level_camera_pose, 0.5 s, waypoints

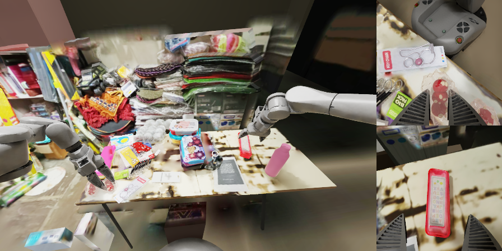R 366 545 604, 10 89 44, 98 0 -21, 111. L -394 654 378, 32 94 -12, -69 15 -70, 34. Base. Camera 684, 0 60 80, 100 -1 0
R592636401510589544598500479111 L402663344532594488431515430034 B500500500

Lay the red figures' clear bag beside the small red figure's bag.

R592636401510589544598500479112 L401663345532594488431515430029
